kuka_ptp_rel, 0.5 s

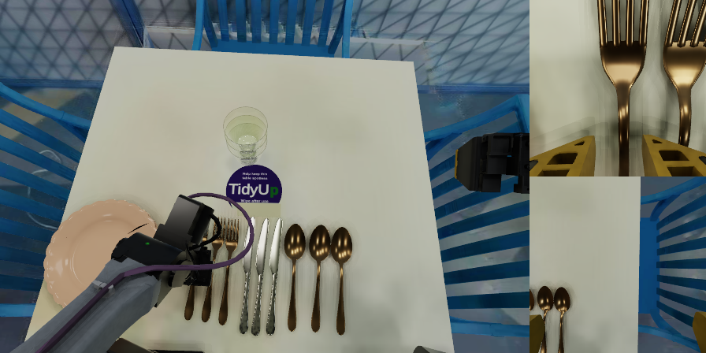R joints -13 77 97 -83 -6 -12, 276 -276 315, 46 0 -89, 0 -100 0, 93. L joints -21 74 30 -38 -3 -16, 185 168 21, 14 0 -99, -7 -100 -1, 26. Camera 93 25 698, 38 1 -92, 2 -100 0

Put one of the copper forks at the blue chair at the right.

L: PTP_REL {A1 -0.08, A2 -0.46, A3 -0.37, A4 0.24, A5 -0.01, A6 -0.08}
L: GRIP(24.9)
